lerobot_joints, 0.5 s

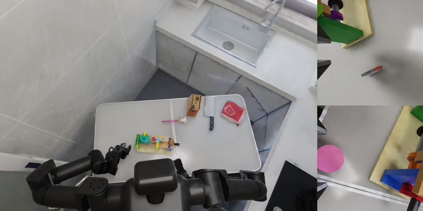R joints 8 -66 71 -140 -63 14 -54, 90 -121 76, 35 27 -90, 35 -93 -14, 73. L joints -45 80 -87 -141 -92 -23 -45, 267 182 147, 47 -26 -85, 43 90 -4, 27. Camera 76 -20 1373, 35 -2 -93, -8 -100 0
{"right_j1.pos": 8.1, "right_j2.pos": -66.2, "right_j3.pos": 71.3, "right_j4.pos": -139.7, "right_j5.pos": -62.7, "right_j6.pos": 14.0, "right_j7.pos": -53.9, "right_grip.pos": 68, "left_j1.pos": -44.8, "left_j2.pos": 79.9, "left_j3.pos": -86.7, "left_j4.pos": -141.4, "left_j5.pos": -92.1, "left_j6.pos": -23.2, "left_j7.pos": -44.7, "left_grip.pos": 25}

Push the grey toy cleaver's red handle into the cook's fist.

{"right_j1.pos": 6.5, "right_j2.pos": -59.6, "right_j3.pos": 72.4, "right_j4.pos": -138.1, "right_j5.pos": -62.4, "right_j6.pos": 22.8, "right_j7.pos": -65.0, "right_grip.pos": 69, "left_j1.pos": -38.1, "left_j2.pos": 76.7, "left_j3.pos": -90.1, "left_j4.pos": -133.9, "left_j5.pos": -92.2, "left_j6.pos": -9.4, "left_j7.pos": -51.1, "left_grip.pos": 25}
